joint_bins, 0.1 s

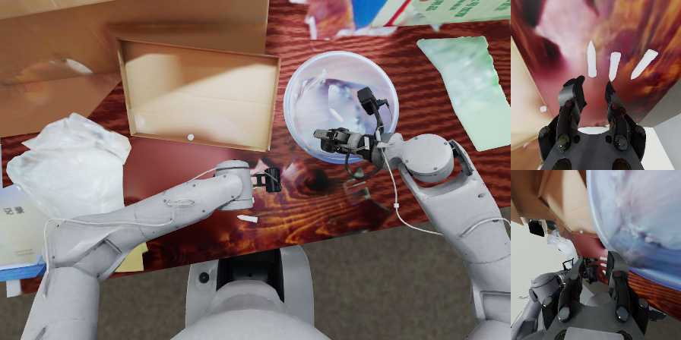R joints -52 -30 51 -102 29 27 45, 453 -178 209, 36 67 -65, -14 -65 -75, 38. L joints 37 -71 -15 -93 44 -17 -86, 319 38 59, 0 -1 -100, -100 -10 0, 33. Camera 300 1 850, 10 -1 -99, 0 -100 1

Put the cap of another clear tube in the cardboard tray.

128 128 128 128 128 128 128 80 129 128 130 133 131 126 134 72
